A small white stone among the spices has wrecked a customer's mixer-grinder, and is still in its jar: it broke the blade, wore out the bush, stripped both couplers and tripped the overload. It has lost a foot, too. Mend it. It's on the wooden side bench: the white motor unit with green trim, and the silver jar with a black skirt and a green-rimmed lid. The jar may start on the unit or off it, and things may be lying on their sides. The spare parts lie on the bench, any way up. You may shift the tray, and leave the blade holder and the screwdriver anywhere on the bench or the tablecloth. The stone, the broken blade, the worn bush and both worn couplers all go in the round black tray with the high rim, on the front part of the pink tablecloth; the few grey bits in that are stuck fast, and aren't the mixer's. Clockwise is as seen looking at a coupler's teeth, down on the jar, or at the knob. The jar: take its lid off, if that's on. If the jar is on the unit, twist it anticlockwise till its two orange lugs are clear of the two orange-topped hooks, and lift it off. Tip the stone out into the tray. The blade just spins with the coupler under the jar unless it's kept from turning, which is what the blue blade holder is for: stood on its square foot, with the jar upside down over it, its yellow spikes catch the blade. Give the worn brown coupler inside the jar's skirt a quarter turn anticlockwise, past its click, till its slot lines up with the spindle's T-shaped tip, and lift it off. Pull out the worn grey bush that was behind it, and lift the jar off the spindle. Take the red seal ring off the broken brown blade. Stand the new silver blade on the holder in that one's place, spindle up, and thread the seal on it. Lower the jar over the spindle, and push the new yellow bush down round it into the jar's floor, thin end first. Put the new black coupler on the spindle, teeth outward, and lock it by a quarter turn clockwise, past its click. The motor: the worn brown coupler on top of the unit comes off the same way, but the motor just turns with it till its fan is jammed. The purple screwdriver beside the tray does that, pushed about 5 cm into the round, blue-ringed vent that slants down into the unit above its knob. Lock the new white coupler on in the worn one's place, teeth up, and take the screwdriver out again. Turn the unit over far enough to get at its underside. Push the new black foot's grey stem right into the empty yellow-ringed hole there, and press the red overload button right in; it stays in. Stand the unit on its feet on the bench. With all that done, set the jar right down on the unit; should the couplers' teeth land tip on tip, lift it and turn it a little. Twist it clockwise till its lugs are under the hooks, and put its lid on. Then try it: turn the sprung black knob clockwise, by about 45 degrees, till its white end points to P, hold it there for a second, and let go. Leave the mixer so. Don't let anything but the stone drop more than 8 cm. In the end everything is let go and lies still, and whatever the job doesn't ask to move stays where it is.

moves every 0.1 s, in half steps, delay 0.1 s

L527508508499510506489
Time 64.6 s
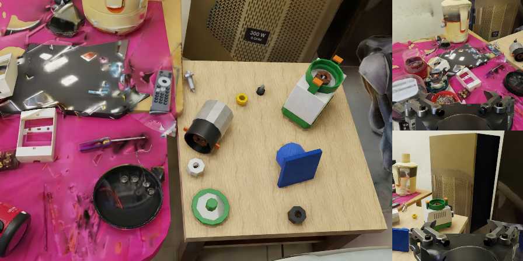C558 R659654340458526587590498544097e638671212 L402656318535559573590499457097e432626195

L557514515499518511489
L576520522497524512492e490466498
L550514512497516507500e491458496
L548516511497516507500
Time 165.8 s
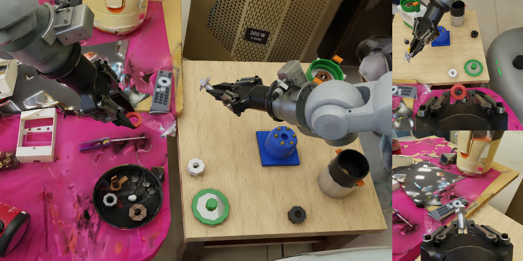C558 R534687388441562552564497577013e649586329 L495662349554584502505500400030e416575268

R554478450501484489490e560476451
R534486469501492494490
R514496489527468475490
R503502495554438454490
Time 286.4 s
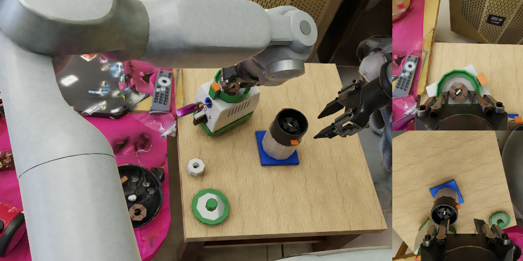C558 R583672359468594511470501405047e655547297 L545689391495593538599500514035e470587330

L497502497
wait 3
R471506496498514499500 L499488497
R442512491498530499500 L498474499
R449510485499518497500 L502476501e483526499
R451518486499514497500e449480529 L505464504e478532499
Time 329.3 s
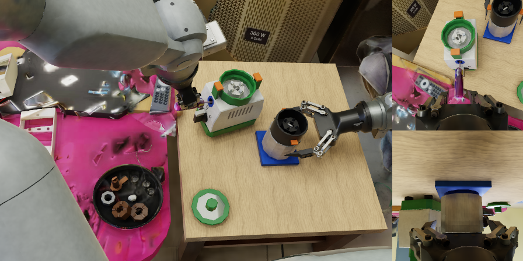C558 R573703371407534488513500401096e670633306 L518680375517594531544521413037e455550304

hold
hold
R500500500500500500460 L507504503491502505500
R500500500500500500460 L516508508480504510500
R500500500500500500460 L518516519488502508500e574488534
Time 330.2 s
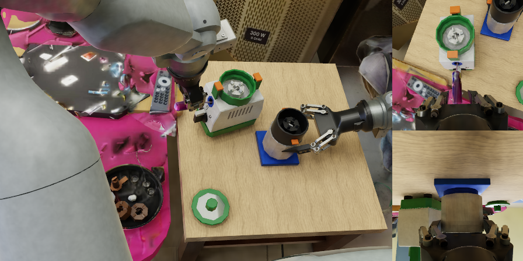C558 R573700370407535487513499401075e671632305 L521687377513597522542515410037e468550311

R499466502 L502514505e521498507
R499472502 L500504504e523490502
R499472502 L498500504
R498470504 L498498504
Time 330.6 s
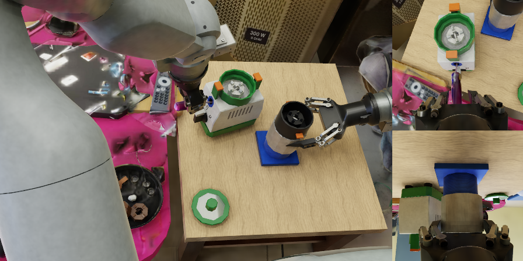C558 R573694370407535487513500401075e673629304 L521689377513597522542515410037e471550313

R499476502
R499480502
R499482502
R498482504
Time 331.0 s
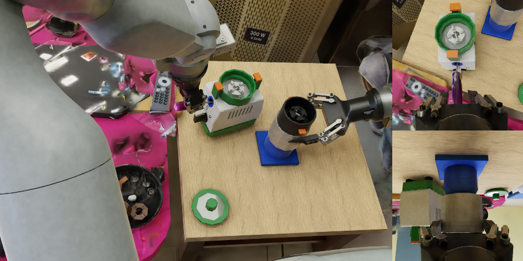C558 R573691370407535487513500401075e674628304 L521689377513597522542515410037e471550313

R498482504
R498482504
R499484502 Le511494501
R499490502 Le509494500
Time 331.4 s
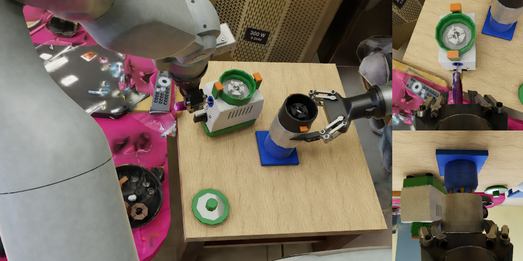C558 R573689370407535487513500401075e674627303 L521689378513597522542515411037e471550313

R499492502
R499494502
R499494502
R499494502
R499494502
R499496502
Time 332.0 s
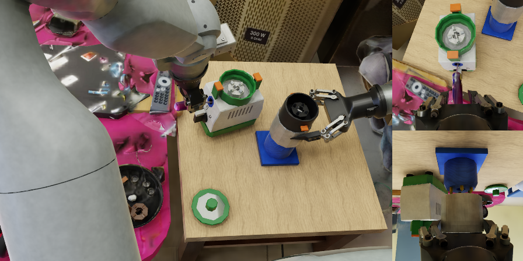C558 R573688370407535488513500401075e674627303 L521689378513597522542515411037e472549313

hold
hold
hold
R493470506500506504490 L500502500500500500463
R486442511499514511490 L500502500500500500463
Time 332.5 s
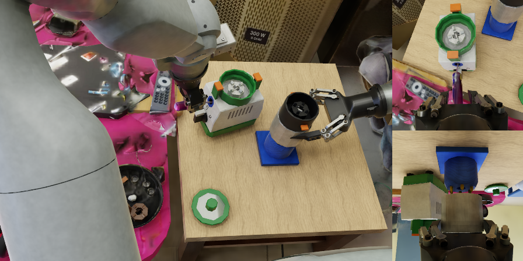C558 R572684371406532491510500400075e676626301 L521689378513597523542515411021e472549313

R483426512500516513490 L500500500500500500475
R491456505500510509490 L500500500500500500483
R486458507499512511490 L500500500500500500483
R478446514498518514490 L500502500500500500484
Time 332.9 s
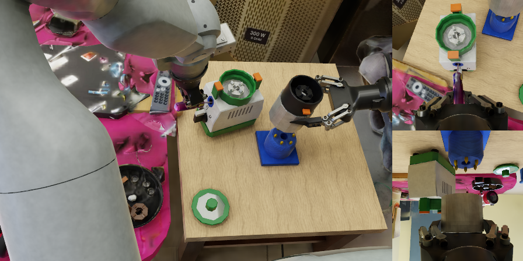C558 R570675374403525499501500400075e678624298 L521688378513597523542515411017e472549313

R477440511498518514490
R472442513498520519490 L478488490
R467444518497524521490 L457476483
R474464508498516514490 L462480482500500500485
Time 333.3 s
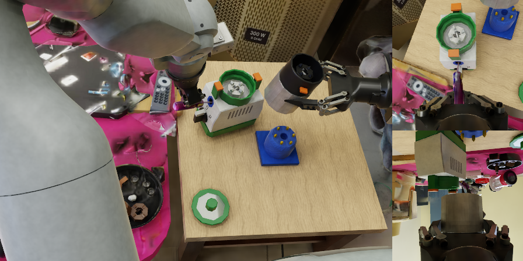C558 R564662379402512515484497401075e680623294 L517686377513596523542516411000e470547310

R472464509499516517490 L464482479
R465460523498524523490 L455474473
R500500500500500500490 L500500500
R500500500500500500490 L500500500
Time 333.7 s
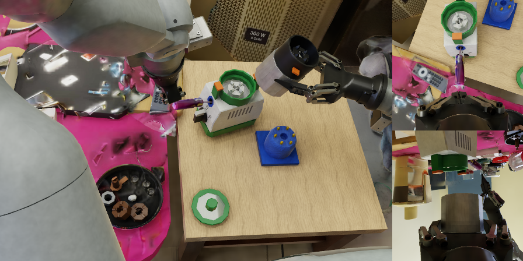C558 R559657379403504522478495403075e681624292 L510683375512596523543516411000e465544305

R504492524500510504490 L500496496
R492496498 L491490500
R495502496 L502502496
R497504497 L502502496
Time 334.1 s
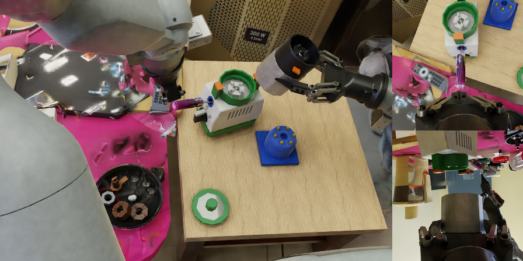C558 R560655383404502527473495404075e681624292 L510682375513596523542516411000e465544305

R499504497 L502502496
R498502499 L502502496500500500536
L502500496500500500536
L501500498500500500529
L501500498500500500510
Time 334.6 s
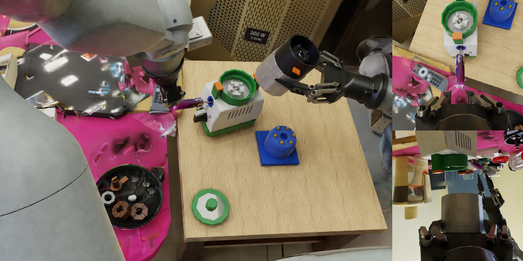C558 R560656382404502526473495404075e681624292 L510683374513596523542516411034e465544305

hold
hold
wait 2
L523504506505504494500
L543508511509508489500
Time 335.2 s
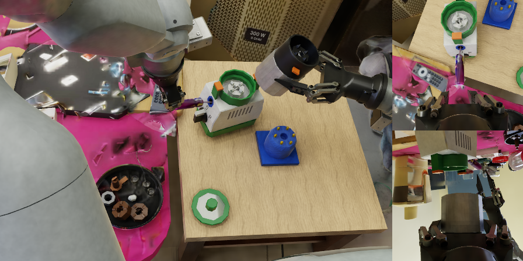C558 R560656382404502526474495404075e681624292 L513683375516595526541517410035e465545305

L538510504506506492500
L531512503503504495500
L530516507503504495500
L527516508503504495500
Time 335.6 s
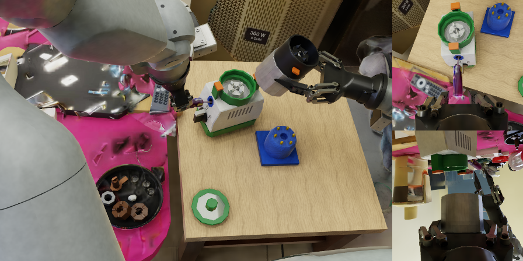C558 R560656382404502526474495404075e681624292 L518686376520594527539518410035e464548308

L518508508
L514508509
L511508509
L510510507
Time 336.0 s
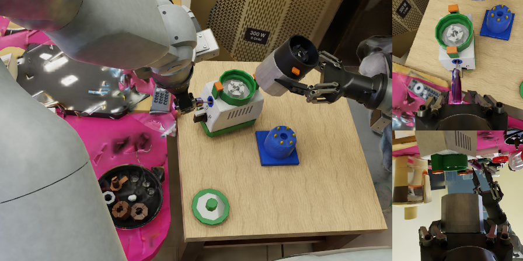C558 R560656382404502526474495404075e681624292 L519689377521594527539518410035e465550310

L510508507
L510508507e492514507
L510508507e492516507
L508504506
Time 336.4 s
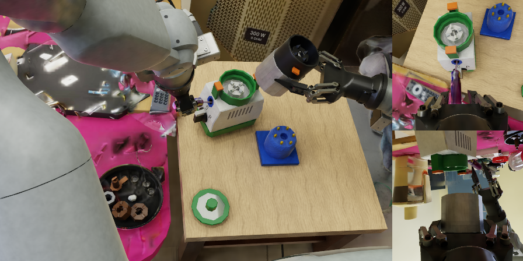C558 R560656382404502526474495404075e681624292 L520691377521594527539518410035e465551311

L506500505
L506498505
L506498505
L505498503
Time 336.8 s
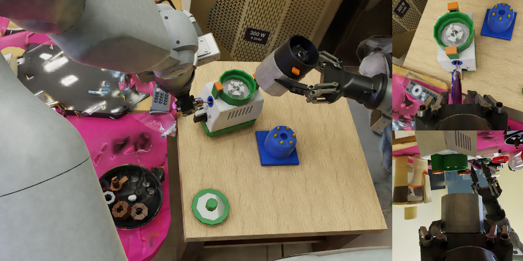C558 R560656382404502526474495404075e681624292 L520691378521594527539518410035e464552312

L504498502
L504498502
L504498502
L504498502
L504498502
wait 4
R500500500455502512490 L500500500500500500464
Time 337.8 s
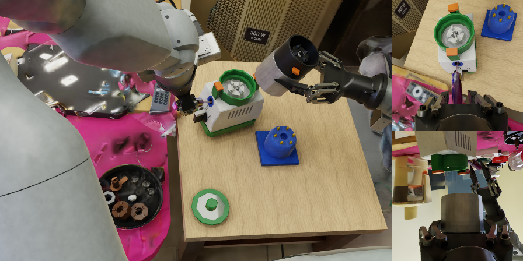C558 R560656383404502527473488404075e681624292 L521691378521594528539518410030e464552312

R500500500409502524490 L500500500500500500465
R498500495396500529490 L500500500500500500476
R498500495396502529490 L500500500500500500481
R500504496394502528490 L476488491500500500481
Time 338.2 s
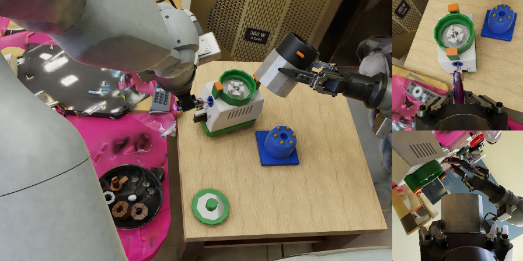C558 R560655383404502527480428434075e681624292 L521691378521594528539518410020e463552310

R499504493394500528490 L453478483500500500481
R501502494394500528490 L438474478
R501500494395500527490 L437476475
R501500494397500527490 L431484473501498498490e442494449
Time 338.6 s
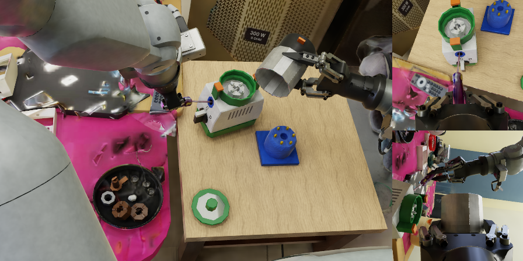C558 R560656383404503527499400506075e681623292 L511686375522594528538518409020e456550304

R499500493394500528490 L429490472500498496490e432504447
R500502491404500526490 L436518472499498488490
R499500488411498525490 L440538481500500480490
R499500488418498524490 L439552479498498479490
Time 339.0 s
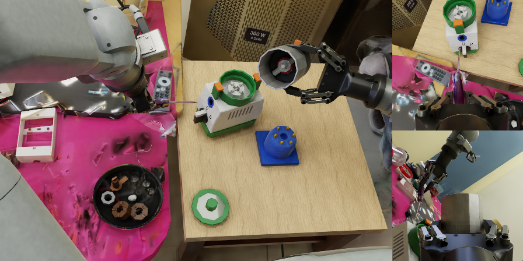C558 R560656383404502526518432571075e681620294 L498688371532590529539515409020e442554295

R501502494426500521490 L435552483498496481490
R500502496430500518490 L439550485498498481490e436562472
R500500496432500519490 L436550486498496481490e436566471
R490488502462508520490 L440548488498496479490
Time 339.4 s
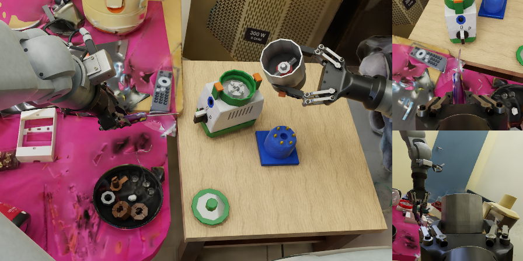C558 R560656383404501528527476593075e681619294 L487698368544585528541509409020e430565291

R481482509489514519490 L440548488498498479490
R472478504498514519490 L433550487498498481490
R465488508499516522490 L439556489499498484490
R461494508500518524490e483546512 L444562492500496487490e474566495
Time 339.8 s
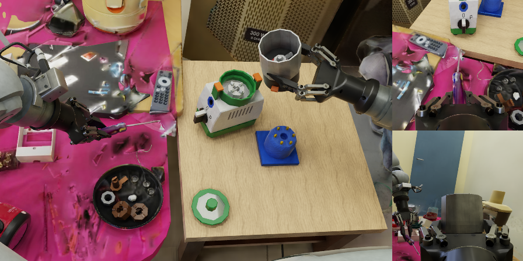C558 R556653387408491539540483590075e680622295 L478706366555579528542503409020e424576288

R463502503498514519490e482548510 L458552491499498488490e478558494
R462500507499514522490 L478542501
R463498514502516525490 L492538507
R462510507500512520490 L500532504
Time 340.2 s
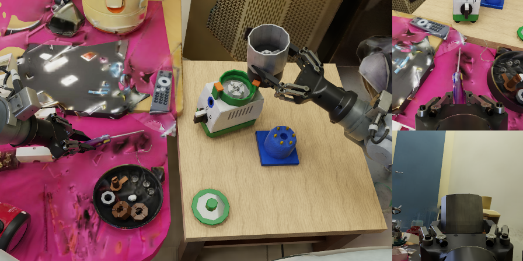C558 R550655390416478550553491584075e676631297 L472716364558576527543500410020e422585289

R473514505500510515490 L500516504
R482512505500508513490e477558494 L500502504
R486514502499506511490e478560485
R490502507502506510490
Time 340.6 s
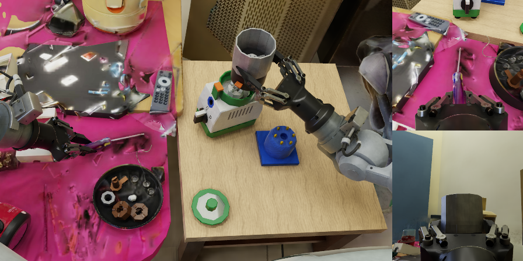C558 R545659390422472555559496581075e671640299 L473718364559576527543500410020e422586291

R494496508503504508490
R492502503501504507490
R493504501501504507490e483540484
R492504498501502507490e484546477
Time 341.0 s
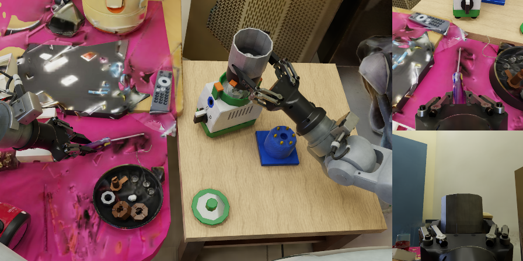C558 R544661391425468558561499579075e668647298 L473718365559576528543500410020e422586291

R496498505501504507490
R497492505502502505490
R498494499
R501494498
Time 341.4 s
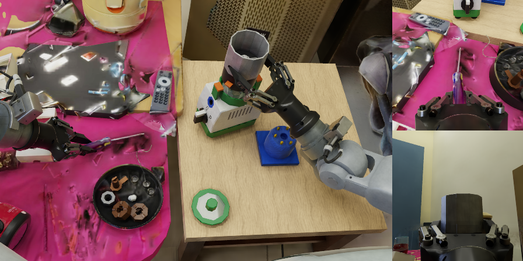C558 R543661392426466559562500578075e666651296 L473718365559576528543500410020e422586291

R501494498
R501494498
R501494498
R501494498
R501496498
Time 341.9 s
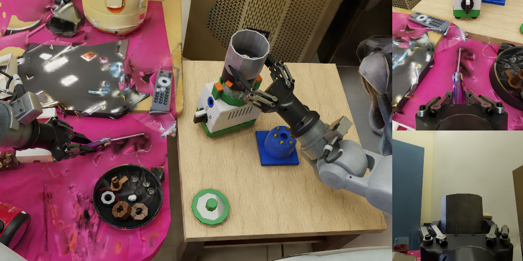C558 R544660392427466559562500578075e666652296 L473718365559576528543500410020e422586291

hold
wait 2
R501512498 L500500500500500500514
R501526498 L500500500500500500513
R500534500 L490488493500500500511
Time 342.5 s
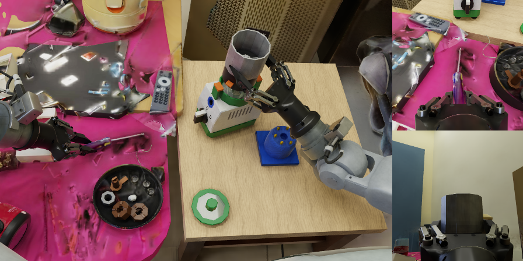C558 R544662392427465559563500578075e665653295 L473718365559576528543500410028e422586290

R496530498e485536475 L481476489
R496520498e487538470 L484484488
R502512505 L488488488
R498506504 L489488486
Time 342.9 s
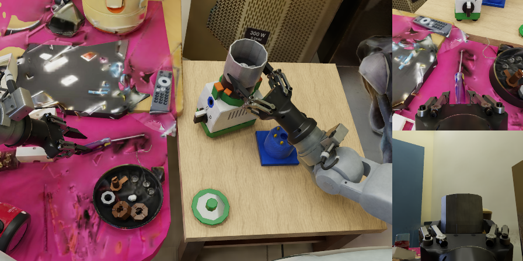C558 R544666392427466558562500578075e663658292 L470714364559576528543501410031e421584287

R499512502 L488488488
R498512499e487528476 L492492488
R496510498e486534469 L494494489
R497512501 L498500490e493504486
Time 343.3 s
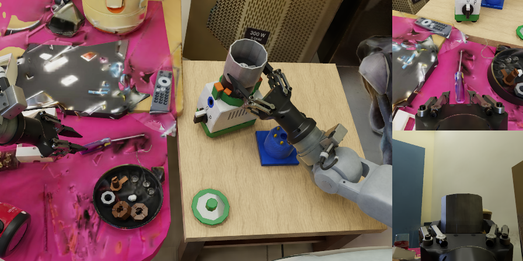C558 R544667392427465558562500578075e662660290 L467711363558576528543501410031e420583285

R498518499 L499502493
R496522498 L505500498
R495518497e484526477 L504498500
R495512497e482530472 L505500498
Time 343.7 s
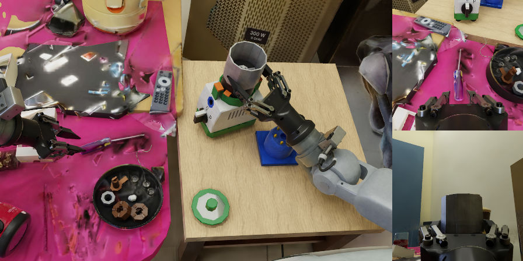C558 R544670392426466558562500578075e660663287 L467711362558576528543500410031e419584283

R496506498 L503500497
R496502498 L503500497
R495502497 L503500497
R495502497 L503500497
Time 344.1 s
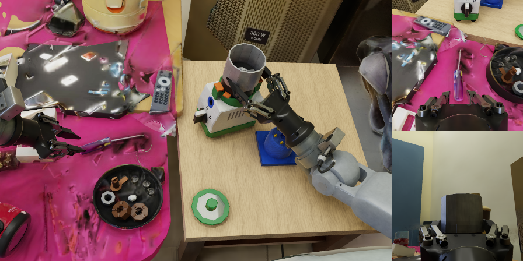C558 R544670392427466559563500578075e659666285 L467712362558576528543500410031e419584283

R496502498 L503500497
R496502498
R496502498
R496502498
R496502498
R496502498
R496502498
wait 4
R500502500500514500490
R502502501500526500490
R503500499499530502490
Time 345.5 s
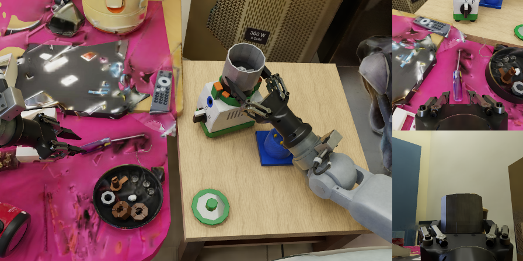C558 R544670392434465567572499570075e656670281 L467711362558576528543500410031e419584283

R502500501498532499490e468542454
R502500501497532501490e458546452
R505500503498532504490
R506502505499532502490
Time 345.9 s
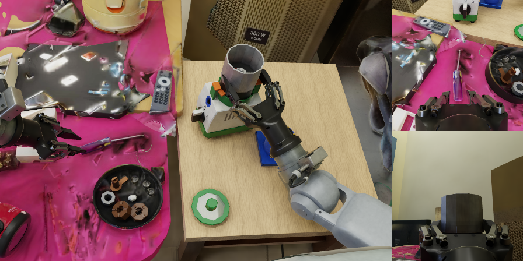C558 R545670392449465578584499554075e650676275 L467711362558576528543500410031e419584283

R506502505499532502490
R506502505499532502490
R507502503499532502490
R505502503497520501490
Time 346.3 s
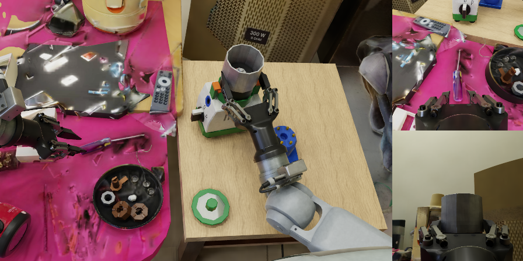C558 R545670392469465588594499533075e641682270 L467711362558576528543500410031e419584283

R503502503497506501490
R505500503
R504502502
R504502502
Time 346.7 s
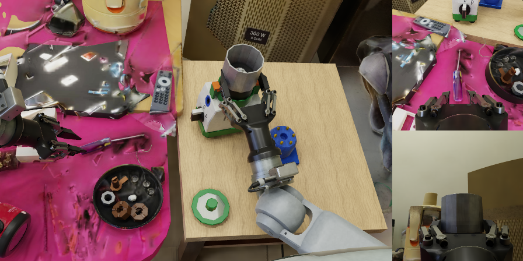C558 R545670393470466589595499532075e638684269 L467711362558576528543500410031e419583283

R504502502
R504502502
R504502502
R504502502
R504502502
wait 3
R504500502500500500522 L521482492501506503509
R502500501500500500522 L543462483500514504509
R502500501500500500520 L553454476500518504506
R500500500500500500507 L555464471497518505500
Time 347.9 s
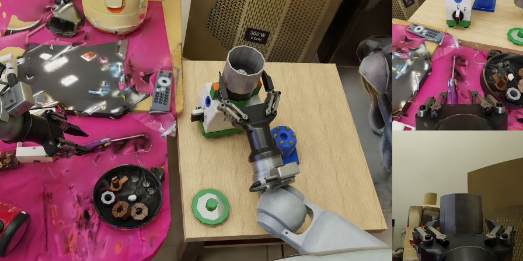C558 R546670393470466589595500532095e639684269 L474705360559577524535502407039e419580281

L560472466497516505500e501486489
L562474467498516504500e499492488
R505506480 L569476470500516500500
R511514461 L570480473499518502500
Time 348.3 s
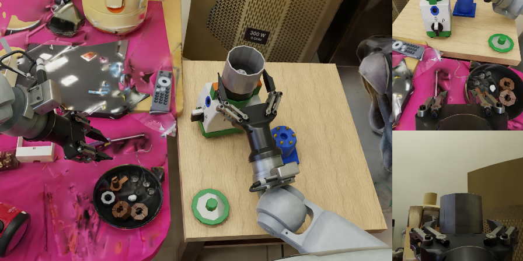C558 R547671391470466589595500531096e640683267 L488700353558580515523501403039e420576281

R514518451 L566484471499518502500
R512518450 L566488471501518503500e508496512
R512516450 L567492469501518503500e507502514
R510518450 L572492469500516500500
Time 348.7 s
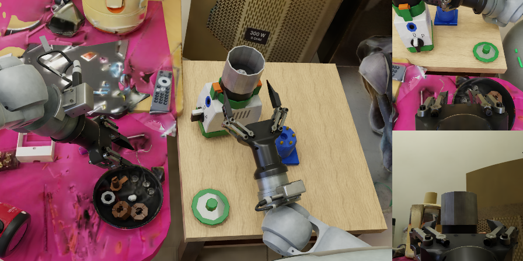C558 R550674383470466589595499531096e643682262 L499698348558581509513502401039e423574284

R505510469 L569498470499516502500
R499502488 L570500468499518502500
R497496497 L568500467499518502500e517504534
R497496497 L567508469499518502500e516514536
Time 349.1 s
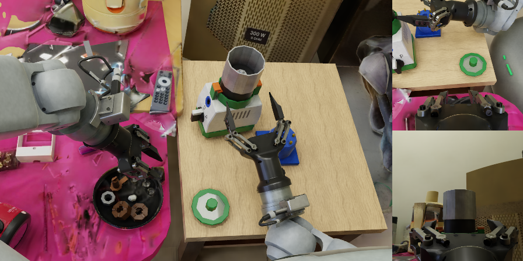C558 R551676379470466589595499532096e645681259 L512698342557582501501501400039e426574291

R497498497 L567514469498518499500
R497498497 L561516473498518499500
R498498499 L538510484500510500500
R498498499 L529512489500508500500
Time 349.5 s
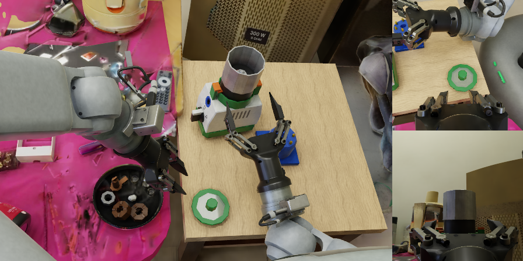C558 R551676379470466589595499532096e645681259 L524700337557582495490501401039e430576298

R497498497 L526518488500510500500
R497498497 L525518489500510500500e511518523
L520514496500506500500e508518517
L517512497500504500500
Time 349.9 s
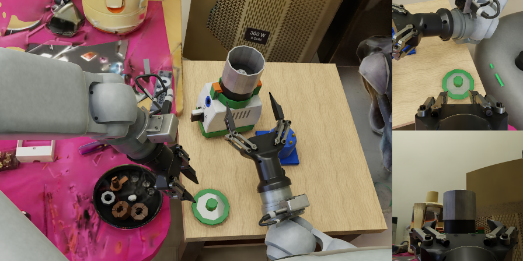C558 R551676379470466589595499532096e645681259 L528704334557582491484500401039e433577303

L512510499
L509508500502504501500
L509508500
L509506500500504500500
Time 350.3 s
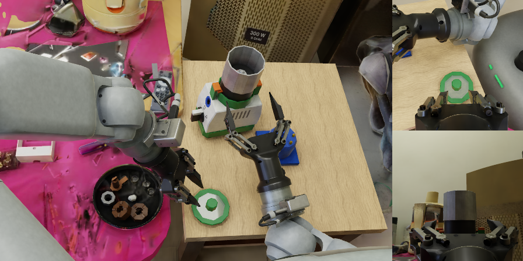C558 R551676379470466589595499532096e645681259 L531706333556582489481500402039e435579305

L509506500
L508506502
L506504501
hold
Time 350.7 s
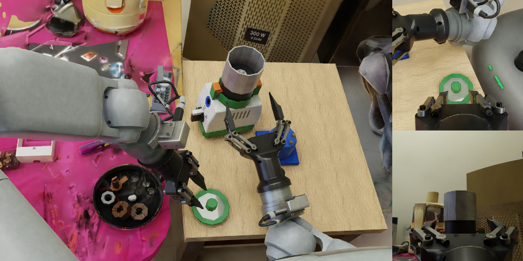C558 R550676379470466589595499532096e645681259 L532706332556582489480500402039e436580307

hold
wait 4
L508514502500502500500
L515524500
L515526500
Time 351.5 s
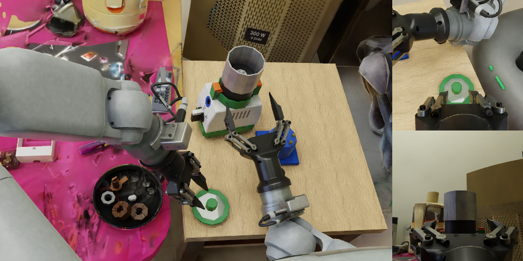C558 R550676379470466589595499532096e645681259 L534710332556582488479500402039e438581309

L510518502
L508514502
L508512502
L507510499
